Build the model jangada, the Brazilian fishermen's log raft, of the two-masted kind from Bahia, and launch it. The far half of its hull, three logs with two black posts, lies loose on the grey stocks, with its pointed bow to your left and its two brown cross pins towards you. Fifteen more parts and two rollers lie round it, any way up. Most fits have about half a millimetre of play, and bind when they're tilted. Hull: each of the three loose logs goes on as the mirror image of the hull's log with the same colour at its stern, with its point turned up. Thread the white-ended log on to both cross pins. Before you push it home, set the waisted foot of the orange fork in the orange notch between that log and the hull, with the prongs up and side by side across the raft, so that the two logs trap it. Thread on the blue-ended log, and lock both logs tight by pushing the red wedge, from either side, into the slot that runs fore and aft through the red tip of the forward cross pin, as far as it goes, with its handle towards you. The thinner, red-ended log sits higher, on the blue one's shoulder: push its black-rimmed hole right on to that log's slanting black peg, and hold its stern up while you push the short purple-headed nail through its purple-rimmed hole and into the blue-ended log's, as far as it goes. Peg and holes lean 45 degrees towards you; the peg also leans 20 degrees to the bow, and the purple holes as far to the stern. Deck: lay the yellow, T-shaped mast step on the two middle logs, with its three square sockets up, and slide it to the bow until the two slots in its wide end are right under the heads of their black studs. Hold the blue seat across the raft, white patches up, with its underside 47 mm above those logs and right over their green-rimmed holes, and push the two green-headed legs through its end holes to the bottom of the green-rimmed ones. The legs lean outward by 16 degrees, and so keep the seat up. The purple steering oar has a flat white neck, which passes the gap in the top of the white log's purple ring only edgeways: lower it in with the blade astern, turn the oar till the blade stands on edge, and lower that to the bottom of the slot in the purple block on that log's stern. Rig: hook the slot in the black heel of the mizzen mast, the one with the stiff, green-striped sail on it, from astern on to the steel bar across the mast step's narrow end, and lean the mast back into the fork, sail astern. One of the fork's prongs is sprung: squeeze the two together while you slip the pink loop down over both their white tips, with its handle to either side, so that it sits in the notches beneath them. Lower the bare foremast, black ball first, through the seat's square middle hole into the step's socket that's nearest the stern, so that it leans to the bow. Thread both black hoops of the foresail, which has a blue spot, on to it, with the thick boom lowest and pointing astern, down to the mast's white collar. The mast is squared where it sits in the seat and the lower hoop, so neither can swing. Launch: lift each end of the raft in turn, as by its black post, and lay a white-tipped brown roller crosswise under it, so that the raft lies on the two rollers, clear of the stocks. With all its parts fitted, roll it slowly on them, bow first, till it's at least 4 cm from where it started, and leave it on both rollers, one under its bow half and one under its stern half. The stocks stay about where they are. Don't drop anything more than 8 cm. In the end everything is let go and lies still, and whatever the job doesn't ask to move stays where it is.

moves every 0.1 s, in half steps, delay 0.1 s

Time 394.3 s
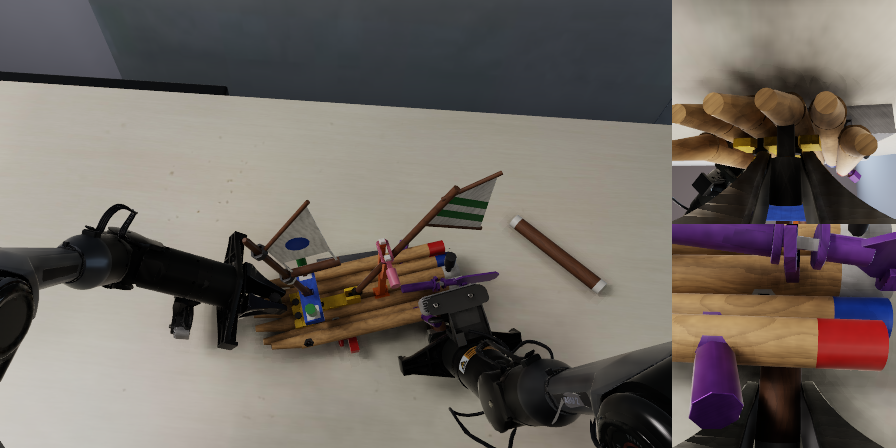C557 R536683324485576563597500523021 L478672329581559503498498600016

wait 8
L500502500500500504490
L500502498499502506490
L498500500498500504490
L498498502
hold
hold
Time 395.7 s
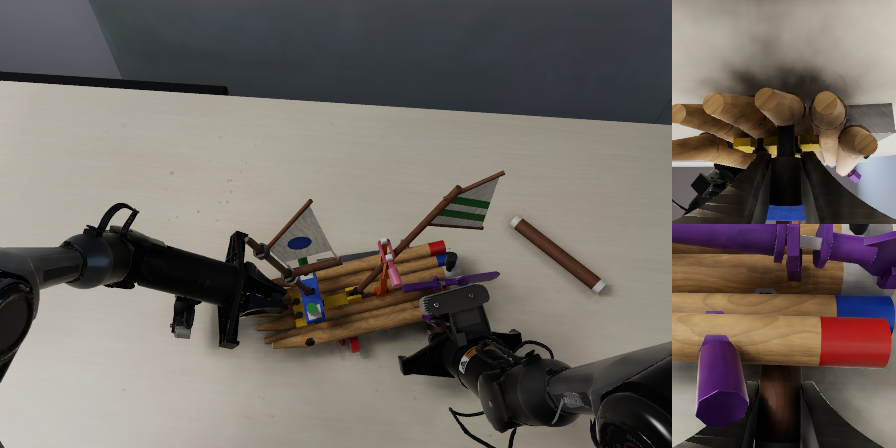C557 R536683324485577563598501522021 L479671329580560503498498600016

R498498502500498498515
R498498502500498498515
R498498500500498498513
R502502496
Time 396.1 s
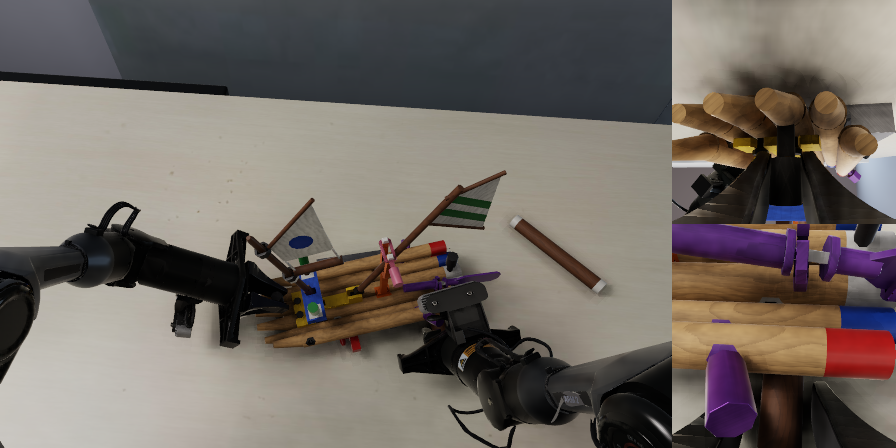C557 R536682325485576563597500524035 L479671329580560503498498600016

R501504494
R501504494
R501504494
R501504494
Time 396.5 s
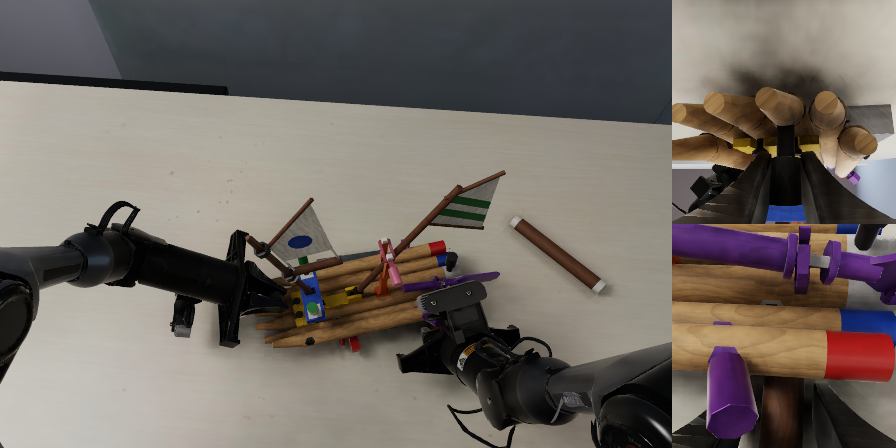C557 R535682325485576563597500524035 L479671329580561503497498600016

R502504496
R502502498
hold
hold
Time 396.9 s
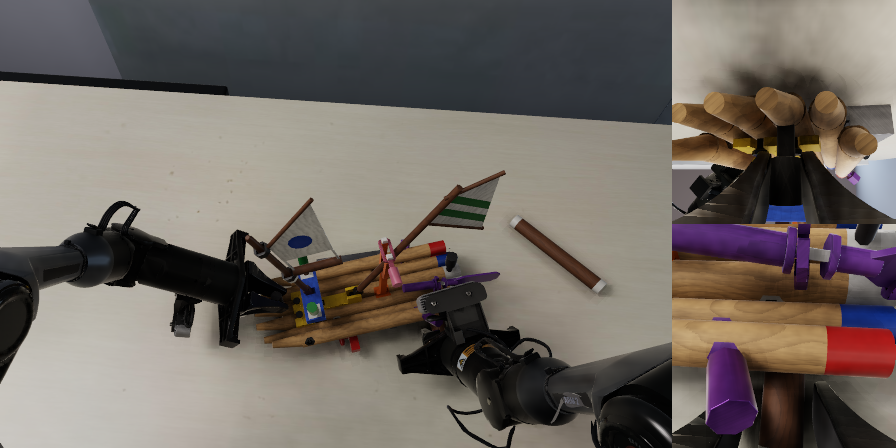C557 R535682324485576563597500523035 L479671329579561503497498600016

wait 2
R503498490
R506494479498500500500
R513474444496502500500
R520456416494502503500
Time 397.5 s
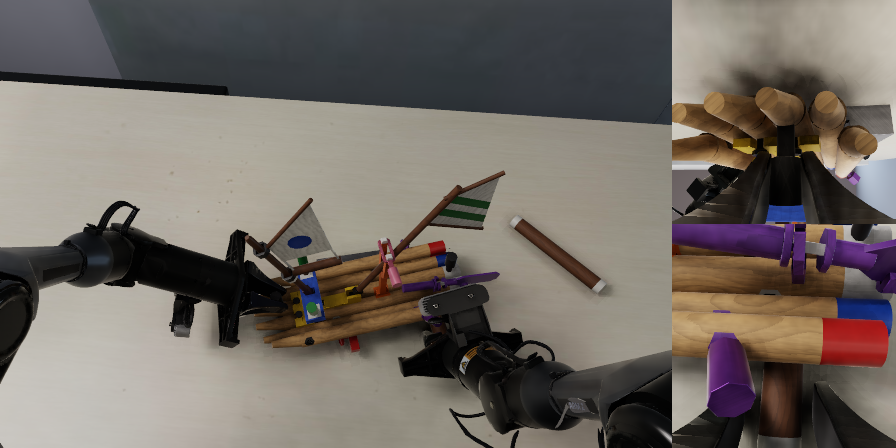C557 R536681322485576563597500523035 L479671329579561503497498600016

R539454428488526517500
R555464452483550530500
R562480494478570538500
R562492518476578541500
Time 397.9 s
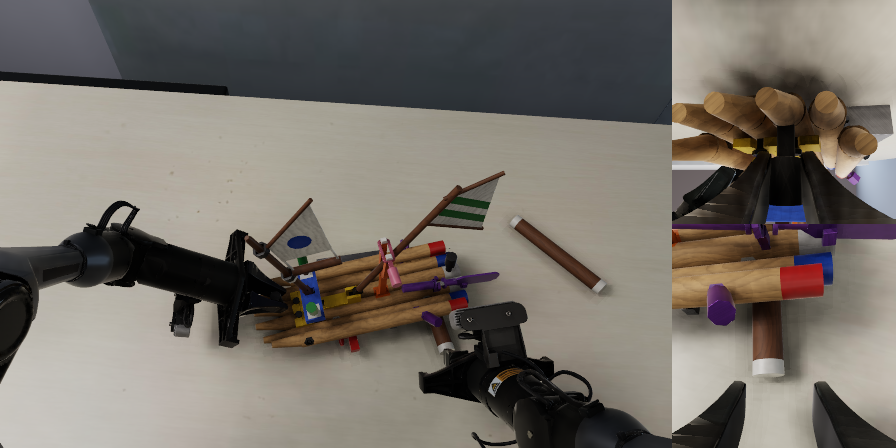C557 R542673313487578561599510508035 L479671329579561503497498600016

R560494532476580543500
R558490538480578542500
R560492536480578540505
R560496534480576540505
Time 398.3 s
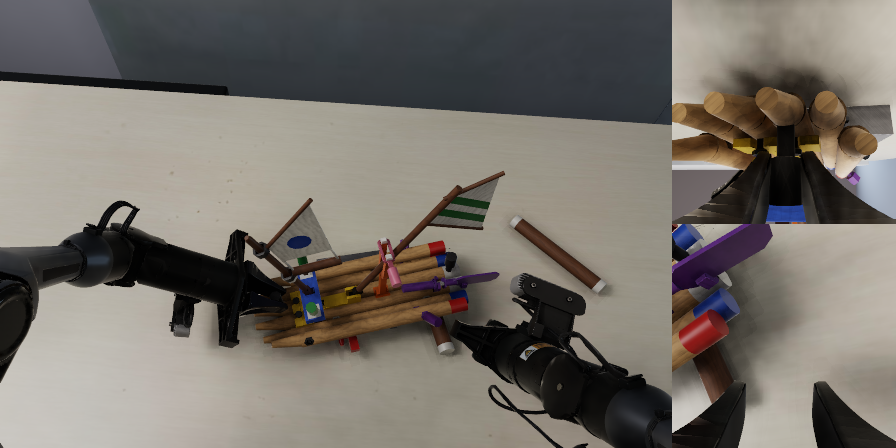C557 R554671318494583555584533457038 L479671329579561503497498600016

R562496532478576540500
R564496534478576538500
R566496534478574538500
R567498531478576540500
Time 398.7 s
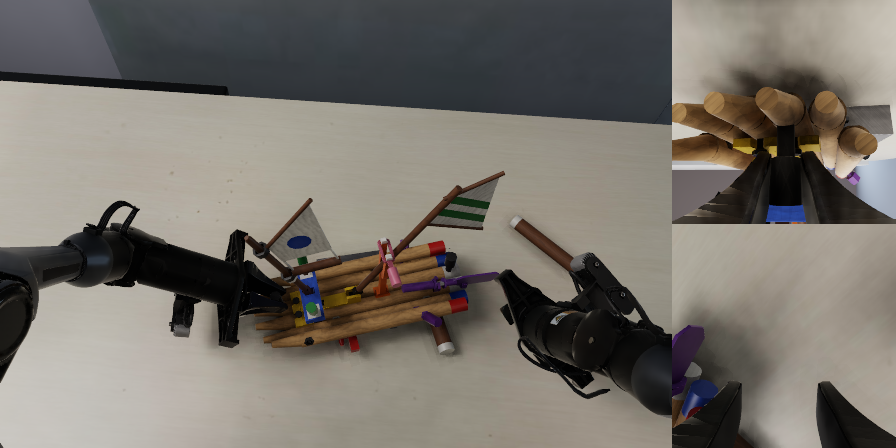C557 R563669323497588548553542427040 L479671329579561503497498600016

R567498531478576542500
R568498533478576542500
R568498535478576544500
R568498535476576545500
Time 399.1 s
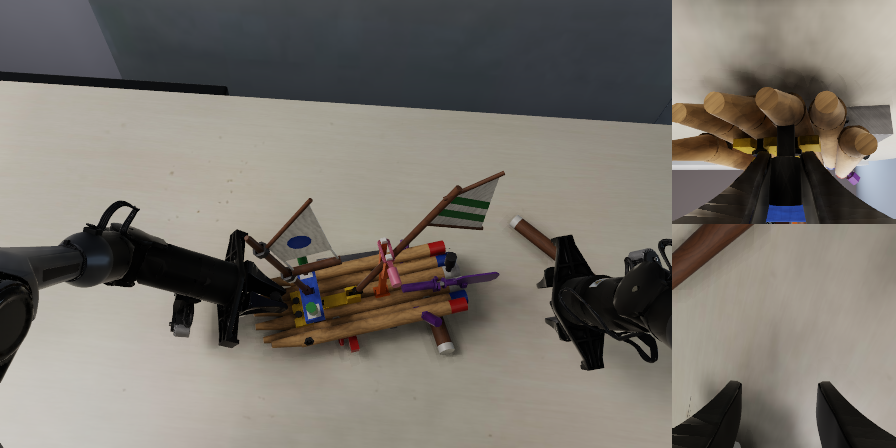C557 R574668329496592540509540409040 L479671329579561503497498600016

R570498535477576547500
R570496535477578547500
R572496537477578547500
R572496537475578547500
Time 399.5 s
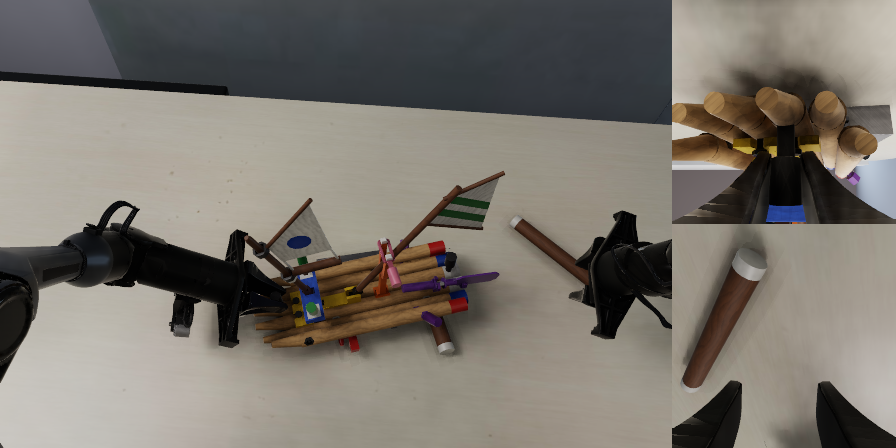C557 R586666336489594533462526411040 L479671329579561503497498600016

R564516536476568543500
R554538535478560536500
R530536521484538524500
R513524509491520513500
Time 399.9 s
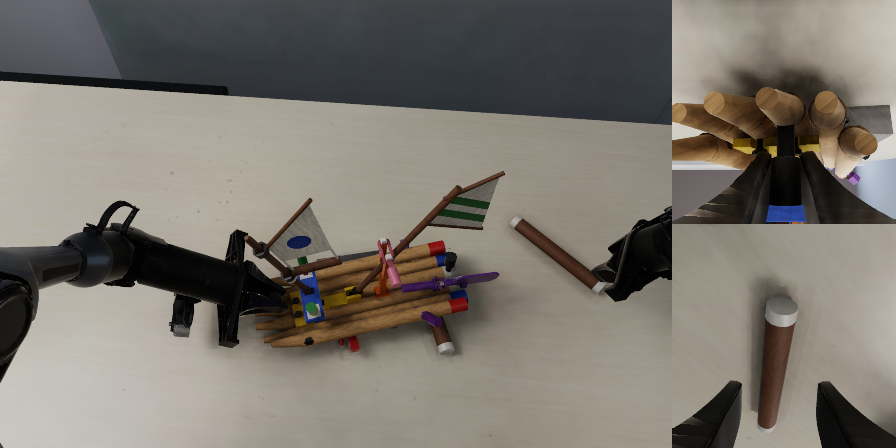C557 R597669343480594527426504433040 L478671329579561503497498600016

R502510500495508507500
R500506498
R502506498
R502508498
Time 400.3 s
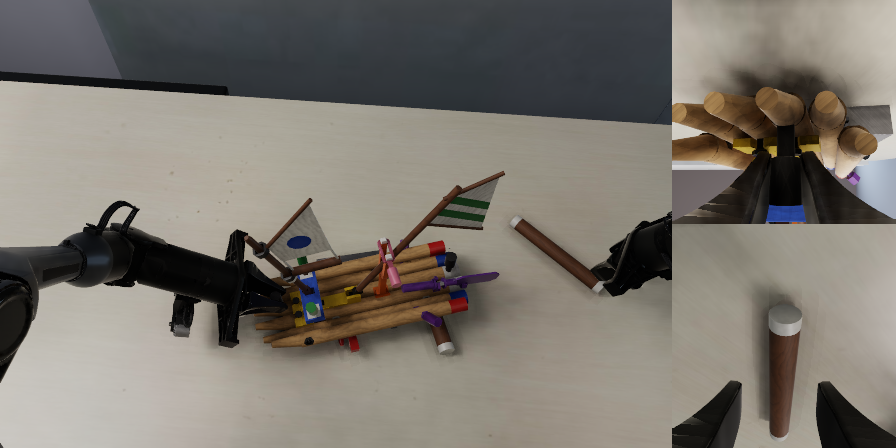C557 R597669343479594527425502434040 L478671329579561503497498600016

R502506500
R500504500
hold
hold
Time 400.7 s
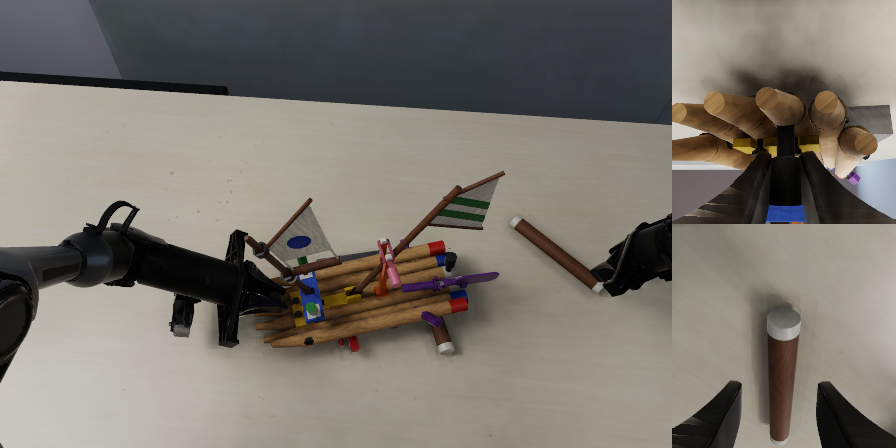C557 R597670343479594526424501435040 L478671329579561503497498600016

hold
R498506500502498500500
R496514498502496498500
R494528501
R492542501
R492550505
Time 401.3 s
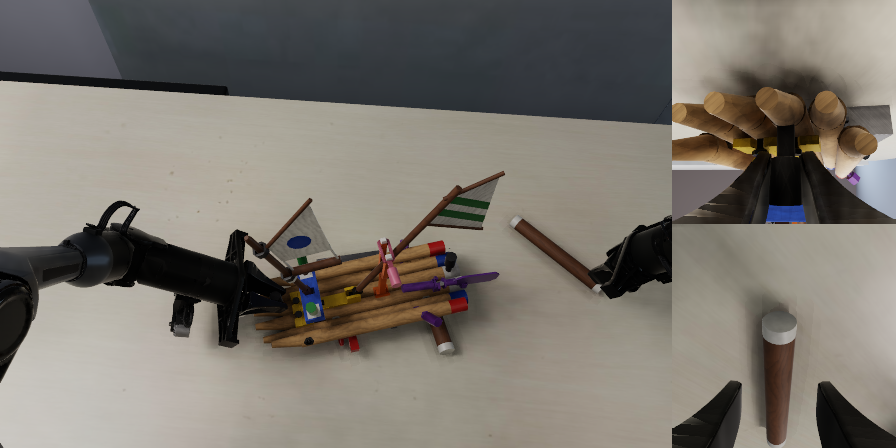C557 R597673343478594525424500435040 L478671329579561503497498600016

R490550505
R492540505
R492534505
R492528505
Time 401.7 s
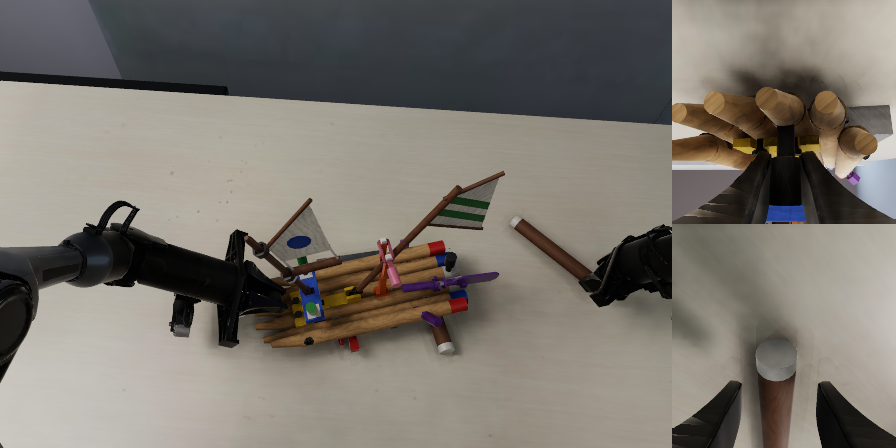C557 R596680344478594526424500435040 L478671329579561503497498600016

R492526505
R492524503
R494522503
R494520503
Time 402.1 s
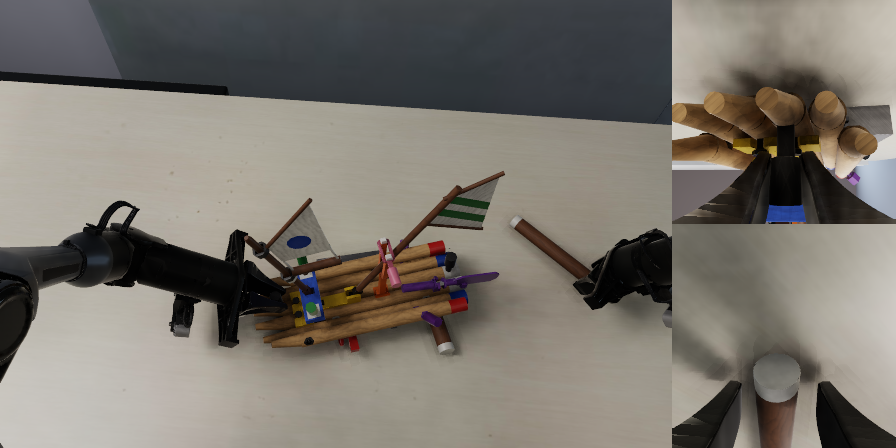C557 R596683344478594526424500435040 L478671329579561503497498600016

R496510502500498498500
R498502502498500500500
hold
hold
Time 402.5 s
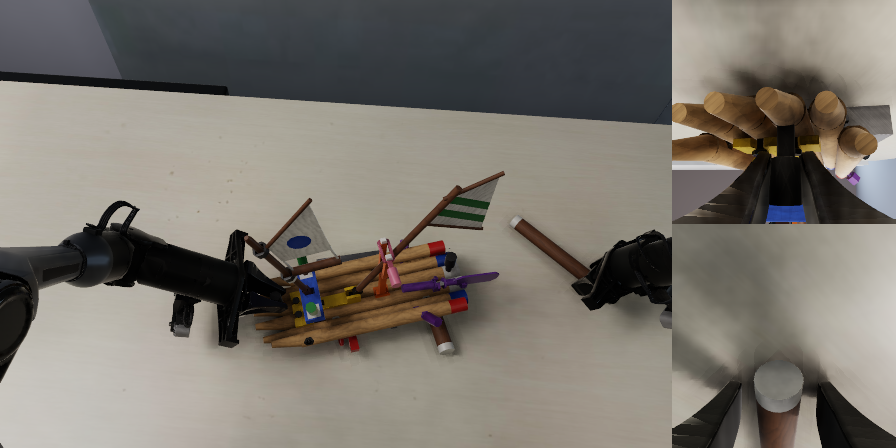C557 R596684345478594526424500435040 L478671329579561503497498600016

R496502500
R496502500
hold
hold
R498502500500500500460
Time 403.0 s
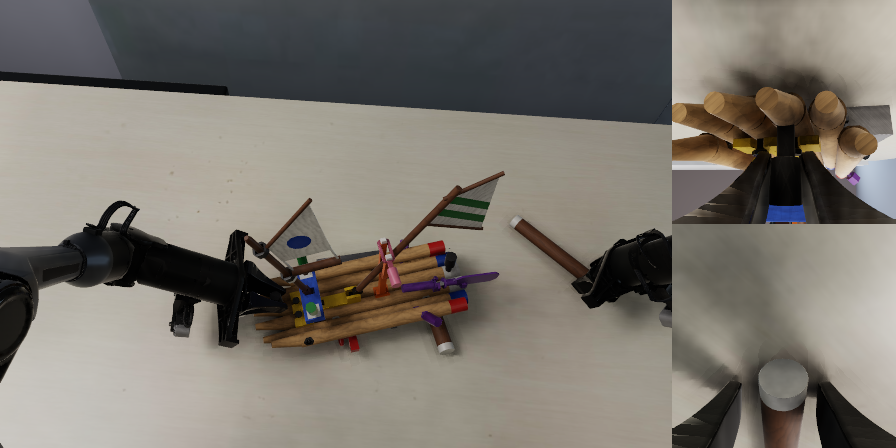C557 R596684345478594526424500435040 L478671329579561503497498600016

R498502500500500500460
R500500500500500500475
R500502500500500500479
R500500500500500500479
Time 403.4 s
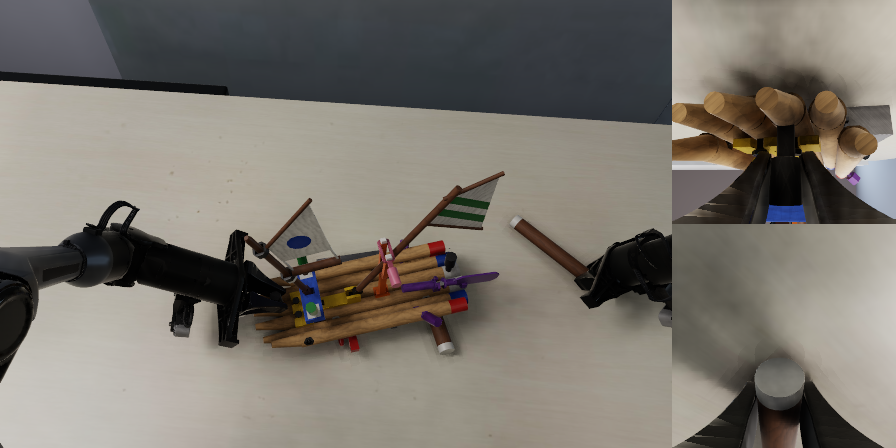C557 R596684345478594526424500435021 L478671329579561503497498600016

R500500500500500500479
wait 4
R501494494502496496490
R503486490501494494490
R512464483505480485490
R522442476508466479490
R531426473513448467490
R537420468516436458490
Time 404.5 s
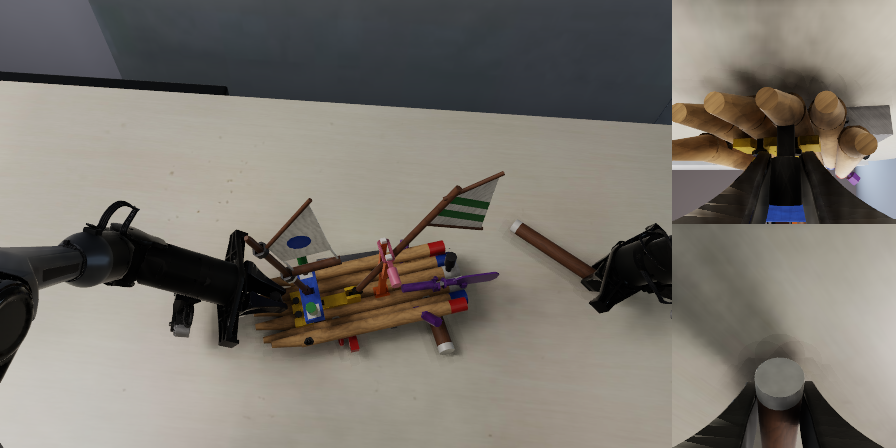C557 R597679343482595525433507426021 L478671329579561503497498600016

R531424465517428452490
R522430464515424452490
R513436467513422452490
R509440471511424453490
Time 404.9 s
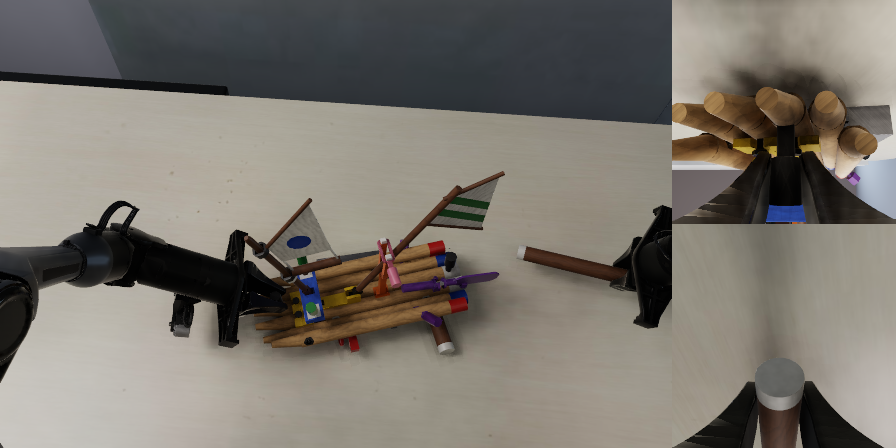C557 R601668338493596528470525408021 L478671329579561503497498600016

R504442476511424453490
R500444478509424453490
R492448483510424455490
R486450483510424455490
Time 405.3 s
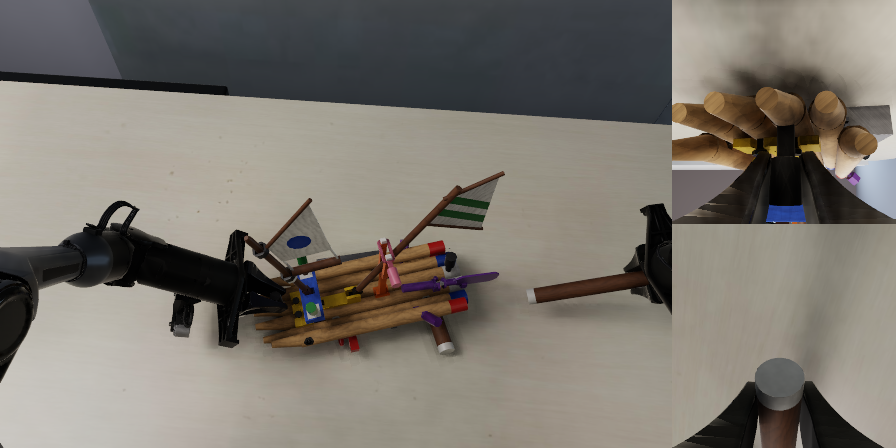C557 R601659332503595532523530408021 L478671329579561503497498600016

R480450486510424455490
R475450486509422453490
R471452487509420451490
R467454487507420451490
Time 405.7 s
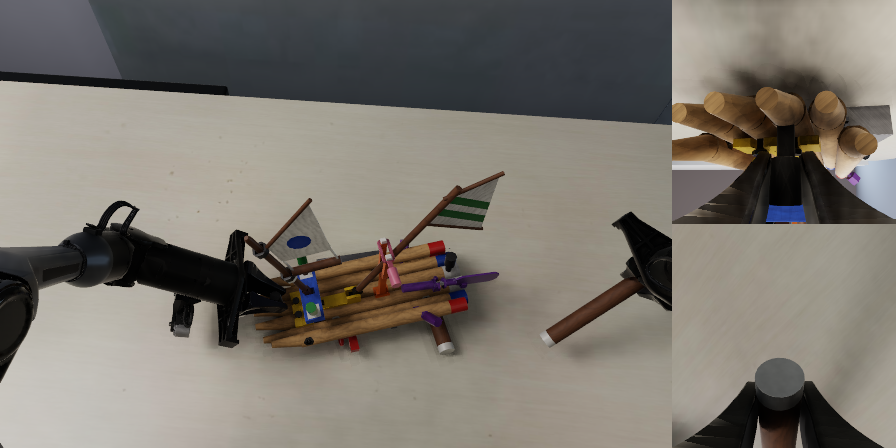C557 R596653329509592538566523428021 L478671329579561503497498600016

R461456490507420453490
R457456490507420453490
R451460491509420453490
R449462489509420453490
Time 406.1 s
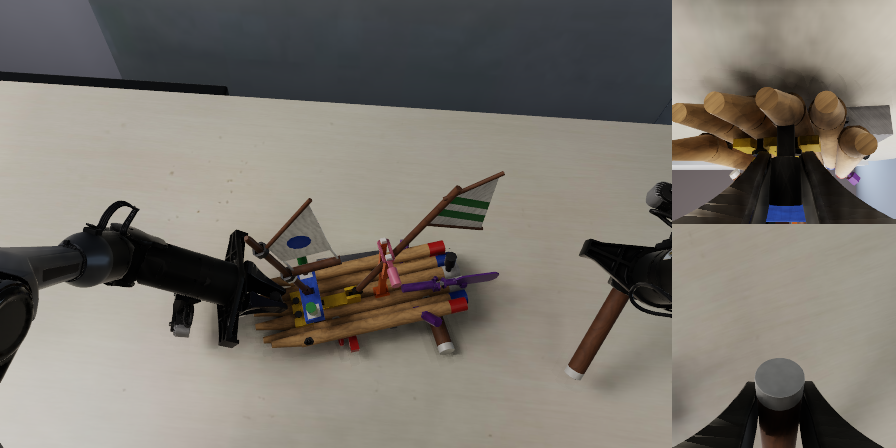C557 R589648327512589543591507460021 L478671329579561503497498600016

R445464489512420455490
R441466490512420455490
R435470488512418455490
R433472489512418457490
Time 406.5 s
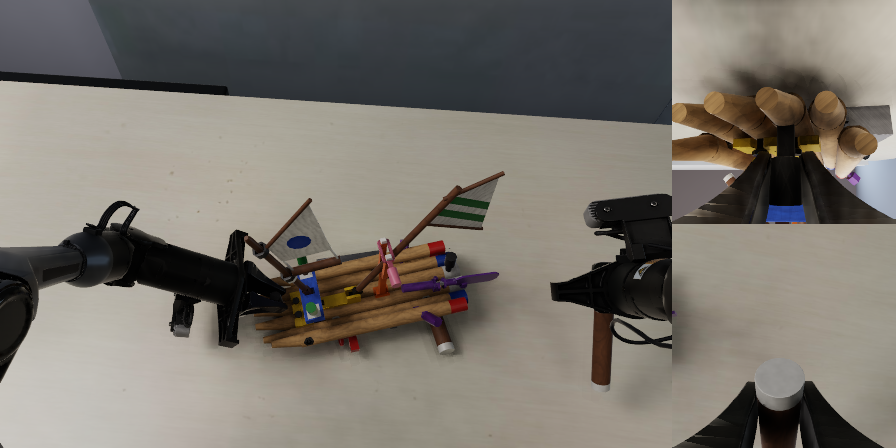C557 R577644324510585552598482510021 L478671329579561503497498600016

R428476485512418457490
R426478483514420458490
R422480480514420458490
R421482478516418460490
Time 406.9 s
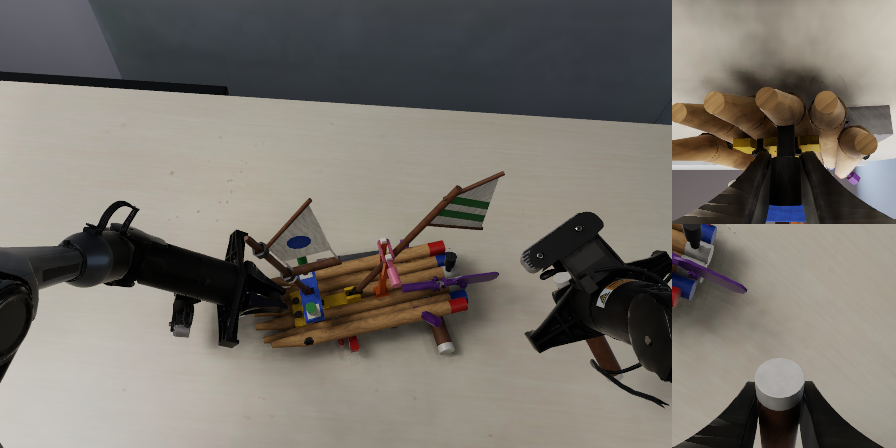C557 R564643320502582557577462551021 L478671329579561503497498600016

R417486474516418462490
R417490472516418464490
R414494466516418464490
R414496464517418466490
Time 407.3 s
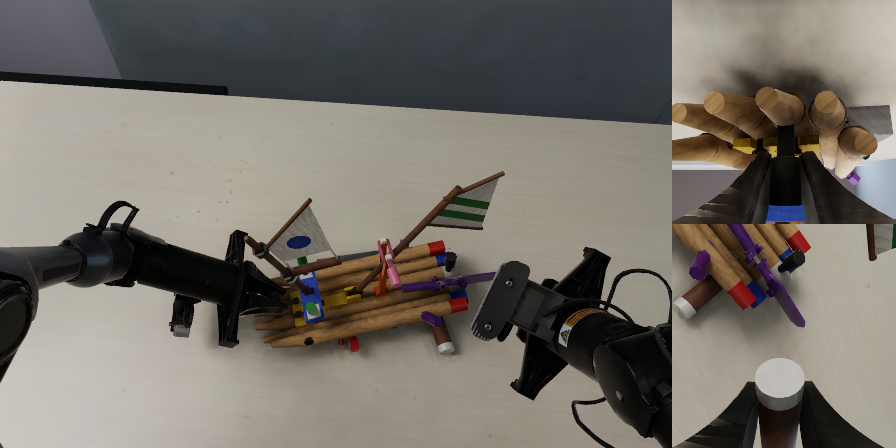C557 R552643315492580559543449575021 L478671329579561503497498600016

R415500458519416466490
R415504456519416468490
R417508450519416470490
R418510448517416470490
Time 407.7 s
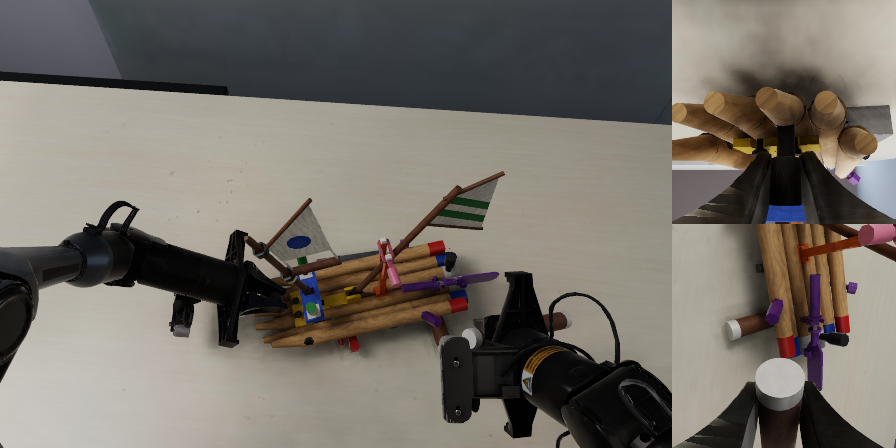C557 R538645306479580557494441580021 L478671329579561503497498600016

R422514444517418472490
R424516441517418472490
R430522439517418472490 L502494500500500502490
R433524436517416472490 L502486500501500508490
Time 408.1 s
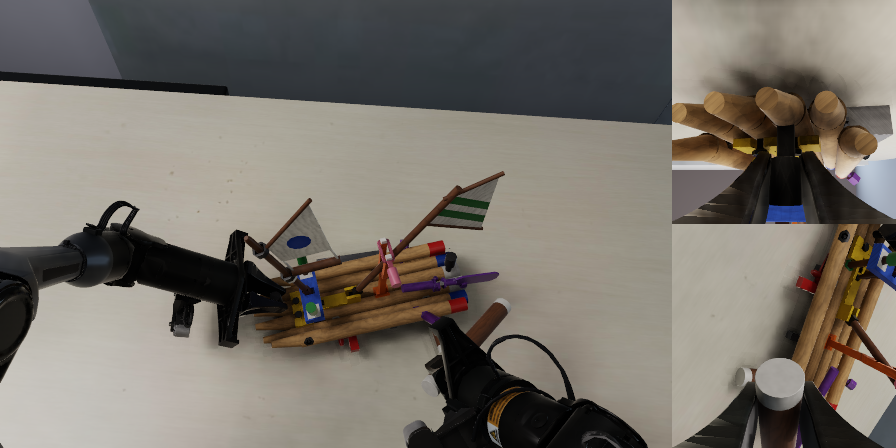C557 R526649296468581548449442563021 L478671329579561503497498600016

R439532438517416470490 L502482502501500510490
R443538437517418468490 L502478504501500512490
R450546443516420464490 L505480506501500512490
R455550448516422462490 L505478506501500512490
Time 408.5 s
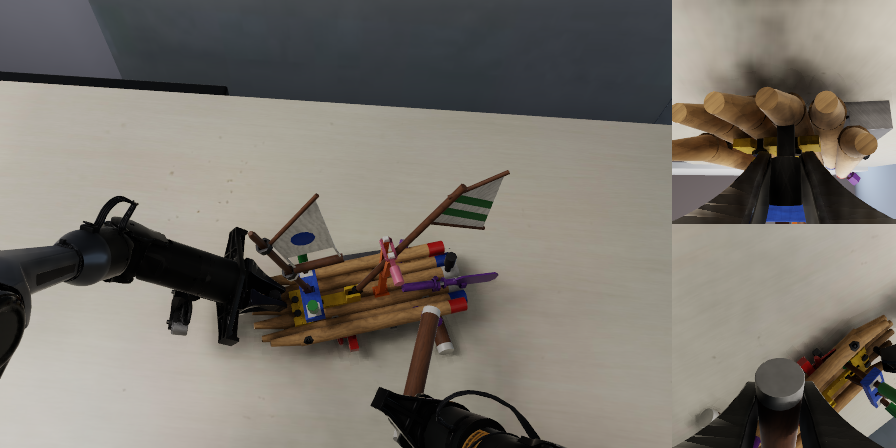C557 R515656283462585537414453522021 L479669329577564503497499600016

R462556458518422460490 L505478506501500512490
R466562465518422460490 L505480506501498512490
R470572481518424456490 L502486504501498508490
R473580493517426454490 L502494504
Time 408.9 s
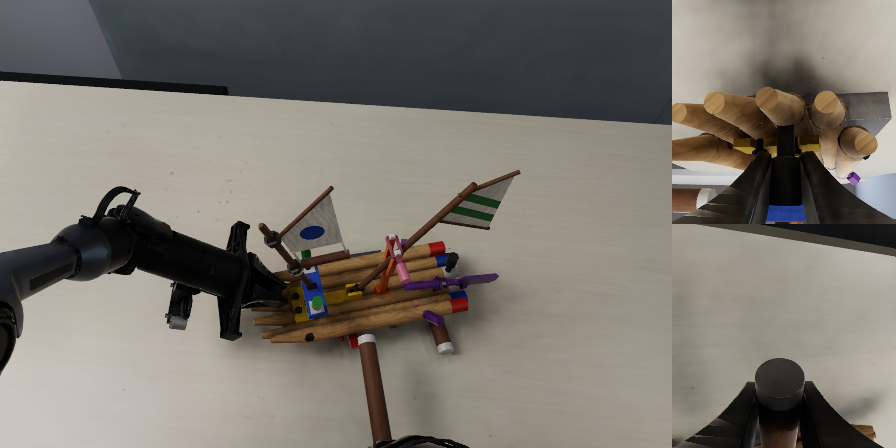C557 R511668277472592529405478479021 L479666329573568502496501600016

R472582505514438460490 L500496504
R469578513511450471490 L501498506
R473548511507470485490 L501498506
R481520506504484498490 L501498506
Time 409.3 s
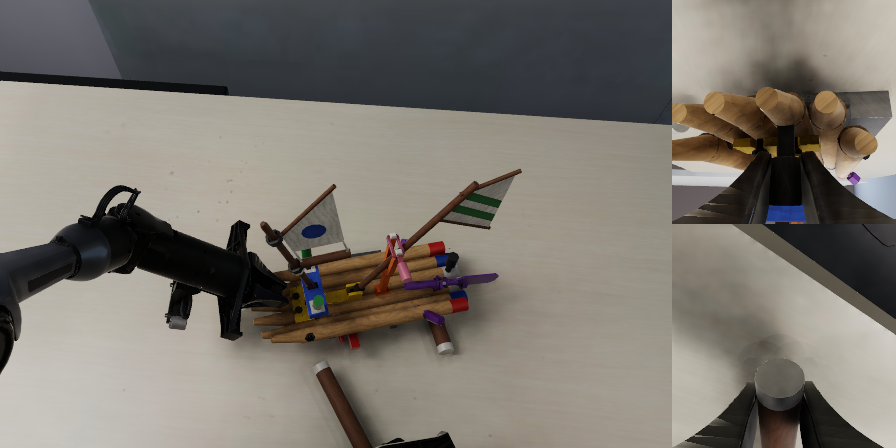C557 R509680278484595528412499453021 L479666329573568502496501600016

R486502503502494504490 L501498506
R490498501 L501498506
R492498499 L500498504
R494498499
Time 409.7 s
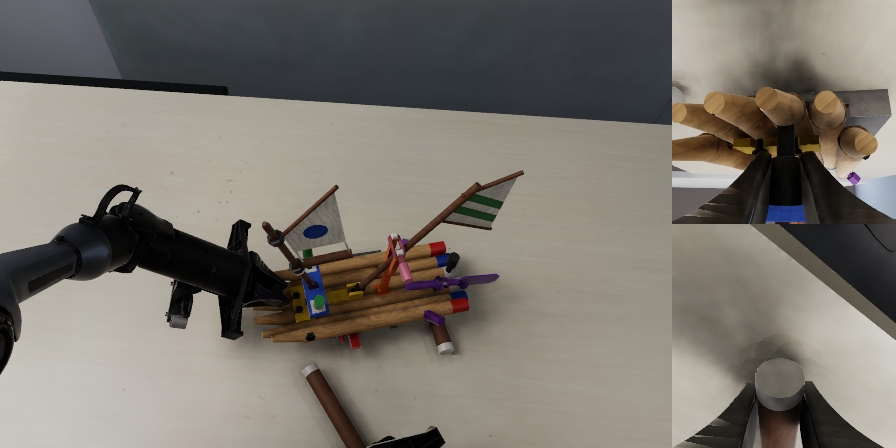C557 R508682279483594529414501449021 L479666329573569503497500600016

R496500498
hold
hold
hold
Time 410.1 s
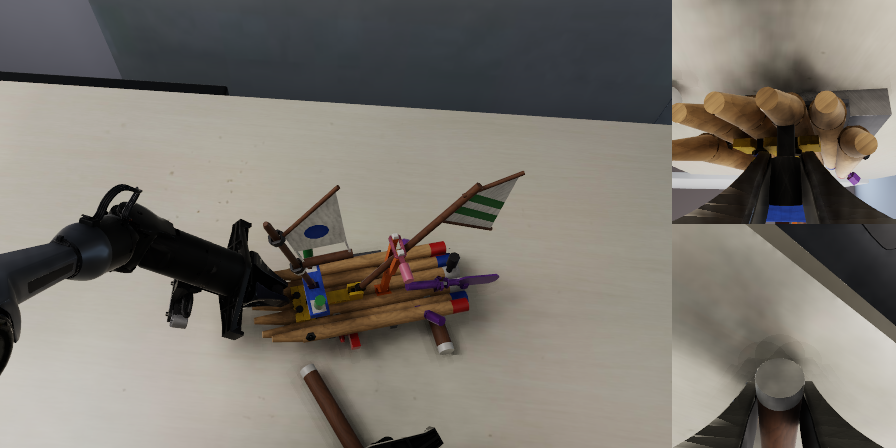C557 R507682278482594529414500449021 L479666329573569503497500600016

hold
hold
R505500506500502496490
R507500511502504496490
R500504522502508496490
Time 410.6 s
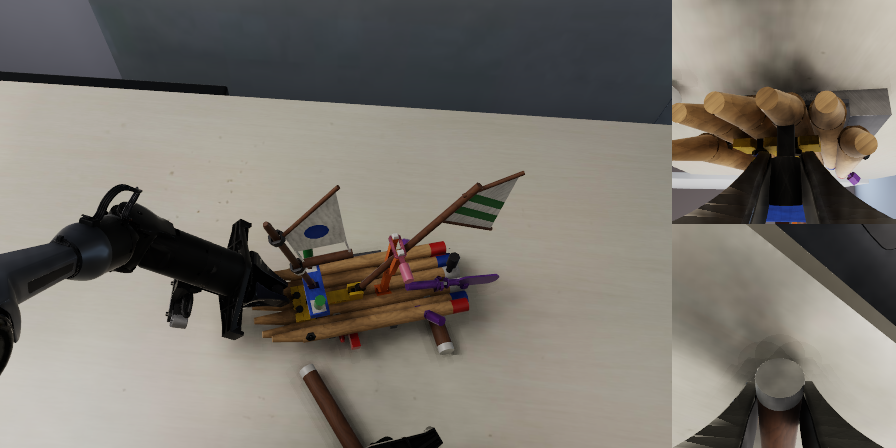C557 R507682278482594529414500448021 L479666329573569503497500600016

R489506529502512498490
R482506536502514498490
R480504538502514498490
R478502542502514498490
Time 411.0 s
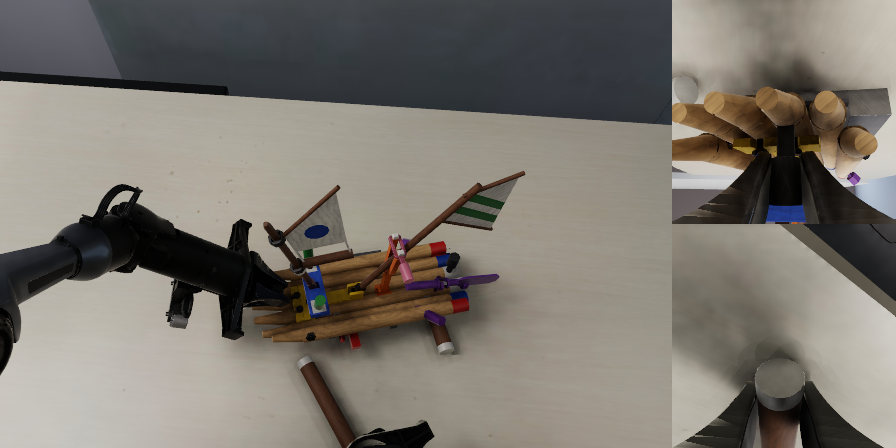C557 R505683282484594529412500452021 L479666329573569503497500600016

R478500542502514498490
R480498542500514498490
R480498540500514498490
R482498542500514498490
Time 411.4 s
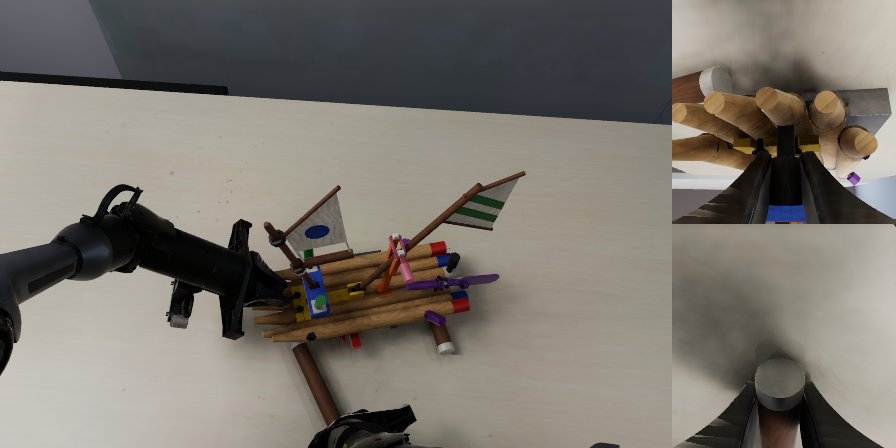C557 R500683288485594530409500458021 L480666329573569503497500600016

R482498542500516498490
R484498542500516498490
R484498542500516498490
R484498542500516498490
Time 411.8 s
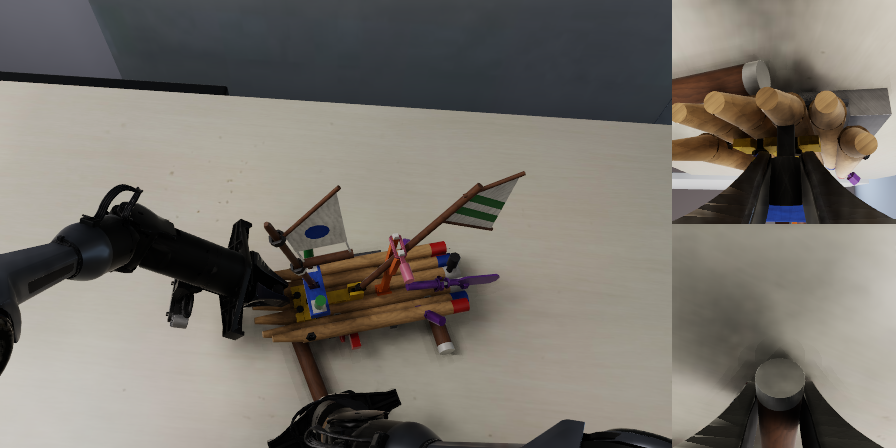C557 R496684294487594531407499464021 L480666329573569503497500600016

R482498542500516496490
R486498544500514496490
R490498545500512498490
R494498545500510498490
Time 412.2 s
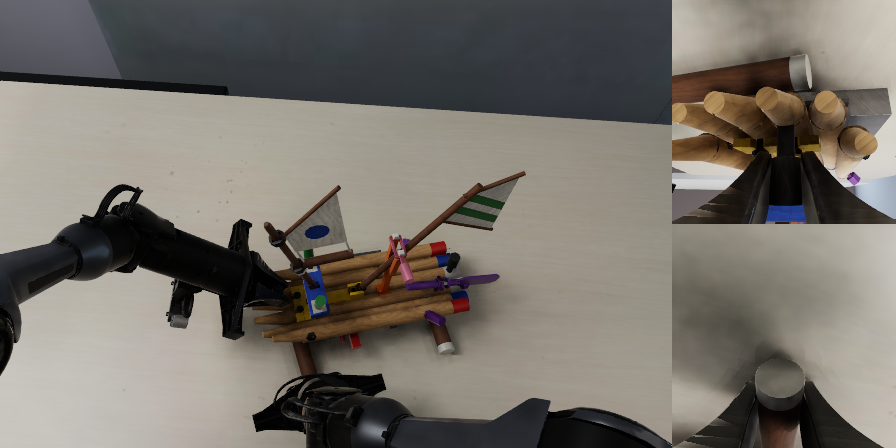C557 R492684301490594532404500471021 L480666329573569503497500600016

R496498543500510498490
R499498532500508496490
R501498526498508498490
R500498522498506498490
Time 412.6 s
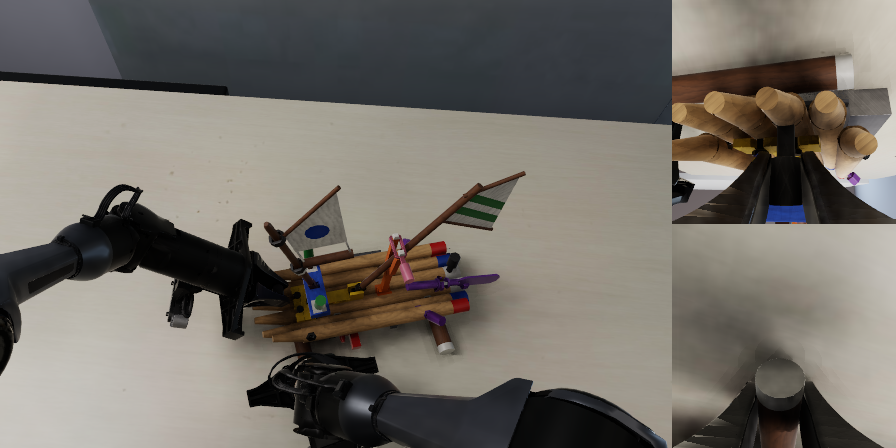C557 R490684307491594533403500475021 L480666329572569503497500600016

R500498522498506498490
R500498522500506498490
R504500520500506496490
R501498512500504498490
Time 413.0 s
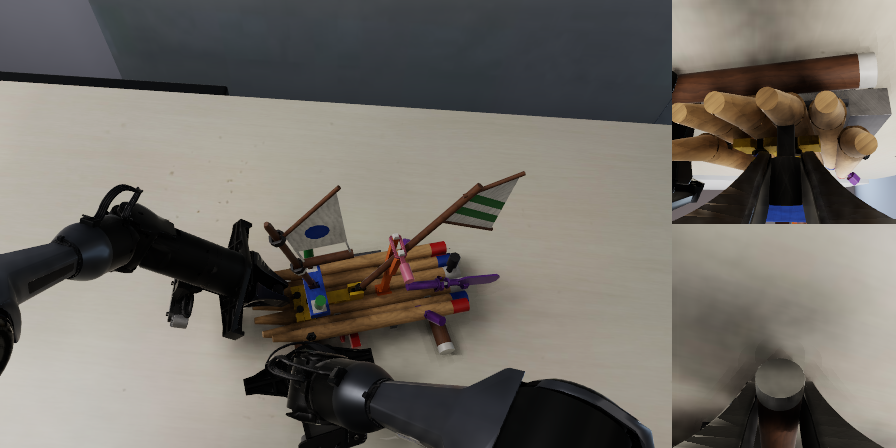C557 R489684310492594533403499477021 L480666329572569503497500600016

R497498508500502500490
R498498504
R500498504
R502498504
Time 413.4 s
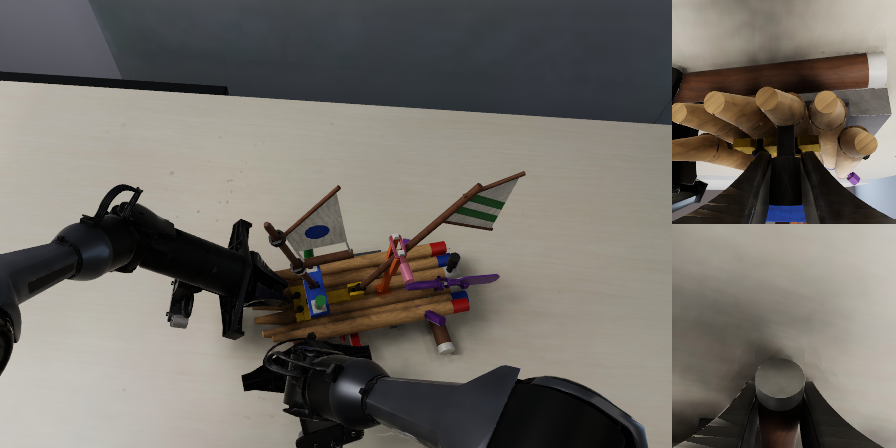C557 R488684310492594533403499477021 L480666329572569503497500600016

R502498504
R502498504
R502498504
R502498504
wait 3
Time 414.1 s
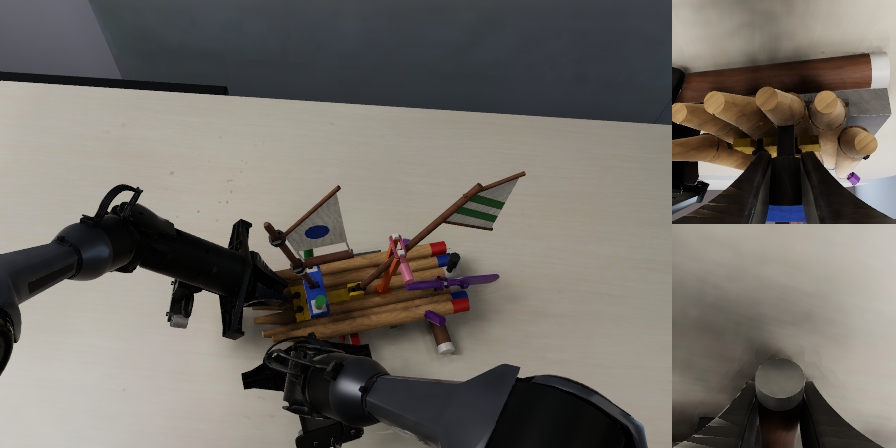C557 R488684311492594533402499478021 L480666329572569503497500600016

hold
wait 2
L498506498498500498490
L498512496
L496514496496498496490
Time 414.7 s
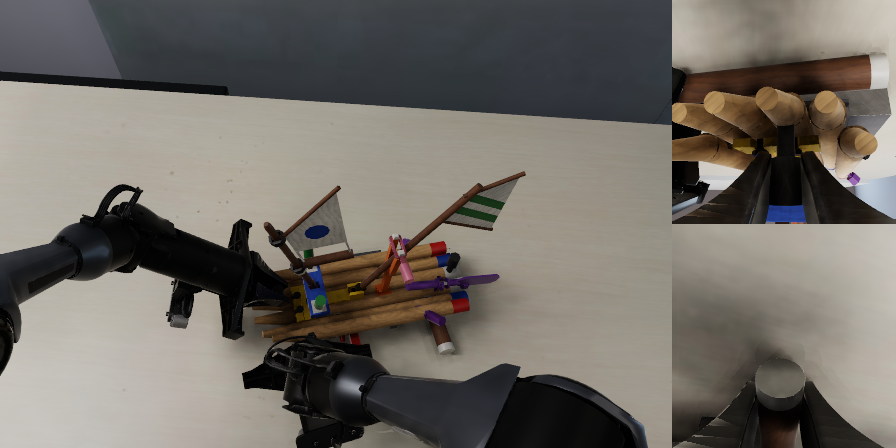C557 R488684311492594533402500478021 L480666329572569503497499600016

L496518496495498494490
L493522495497498492490
L493524495497498492490
L495514494499498494490
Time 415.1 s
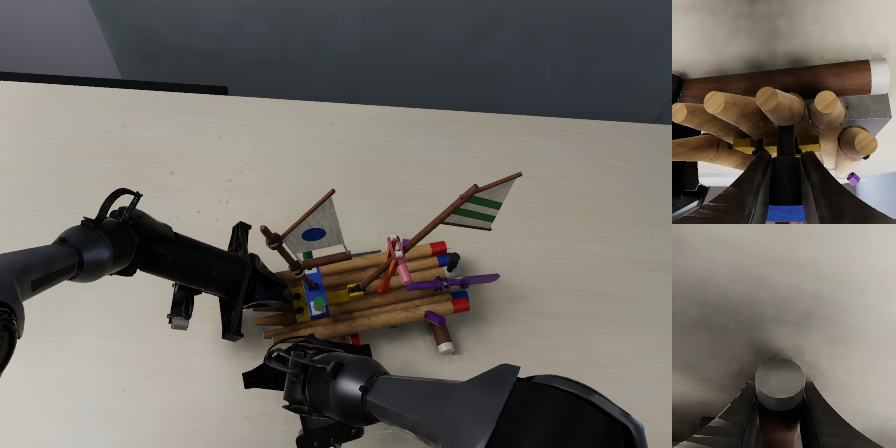C557 R488684311492594533402500478021 L479667329574567503497499600016

L498504498
L498502496
L498504496
L498504496
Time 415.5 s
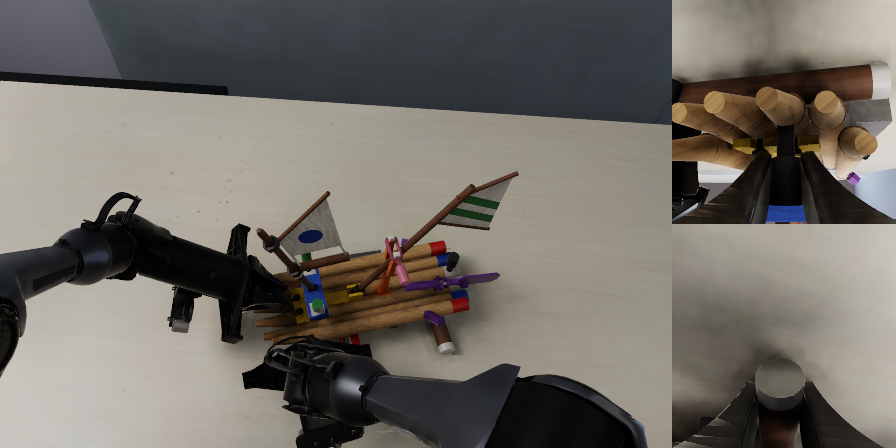C557 R489684311492594533402500478021 L479668329575566504496498600016

L498504496
R500500500502500500515 L498504496
R500500500502500500515 L498504496
R500500498500500500513 L498504496
L500502498
hold
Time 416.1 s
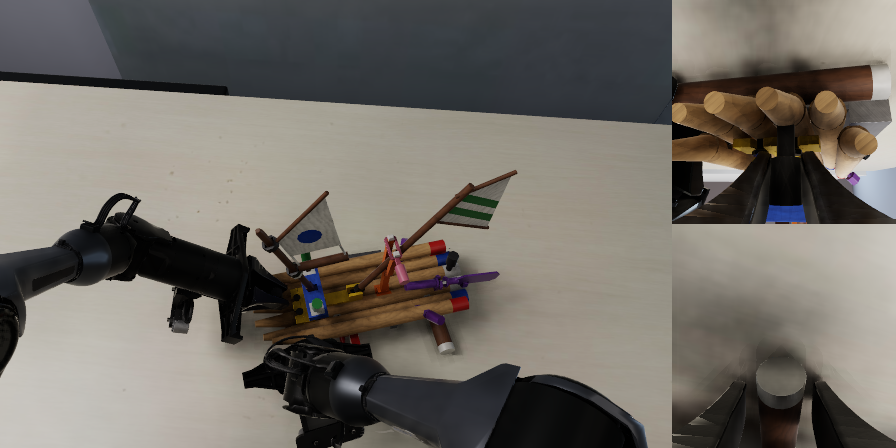C557 R489684311492594533402500478035 L479668329575566504496499600016

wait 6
R504492496
R511486493502500498500
R516468478506500495500
R519456466509500493500
R530444463510514503500
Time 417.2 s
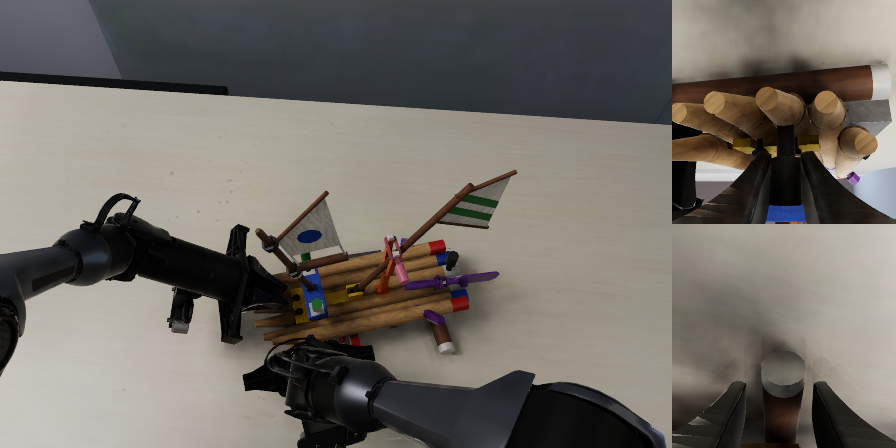C557 R489680309493594534402500478035 L479668329575565504496499600016

R539440466511530513500
R546452481509546529500
R546466495508556539500
R544476502507560546500
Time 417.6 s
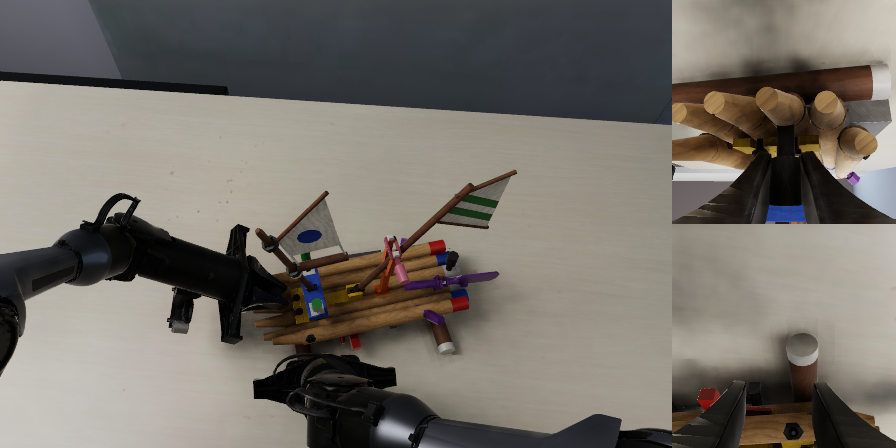C557 R495671304491591541400492495035 L479668329575565504496499600016

R541478506505560550500
R539478506501560552500
R539480504497560553500
R536480502495562555500
